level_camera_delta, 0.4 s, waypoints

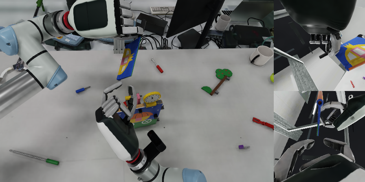R -14 431 284, 34 -54 77, -88 -46 7, 24, tips 25 108 204, 29 145 204, 11 102 144, -14 105 142, -31 108 141. L 28 376 444, 90 40 20, 45 -80 -40, 13, tips -28 104 208, -30 132 208, -15 98 148, 10 103 143, 26 109 141. Camera 804, 4 85 52, 100 -4 0

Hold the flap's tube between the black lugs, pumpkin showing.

R500500500500500500497t500500500i500500500 L507482483500505496487t500499500i500500500r500500500l500500500
